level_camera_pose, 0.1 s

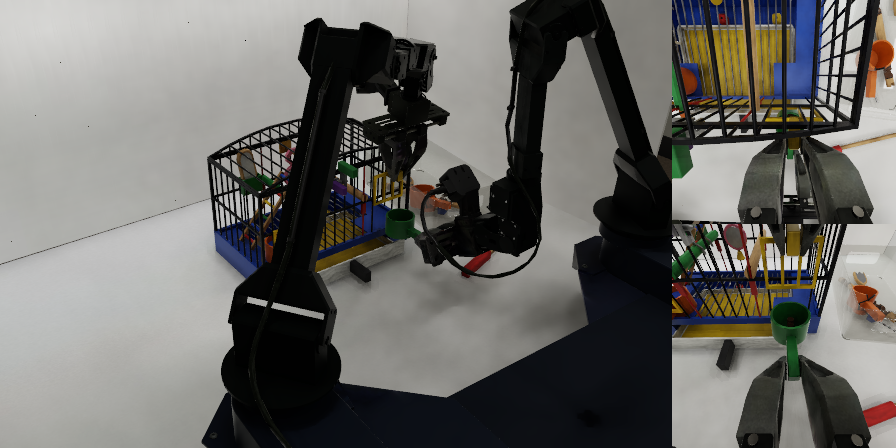R 147 601 993, -52 44 73, 82 0 58, 11. L 105 504 1052, -8 99 11, 81 0 59, 12. Camera 668, 0 50 87, 100 0 0
R537650498448544573582500558011 L526626513492599511581500559012

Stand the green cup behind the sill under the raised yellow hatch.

R535650502448544574582500558000 L526626513492599511581500559000
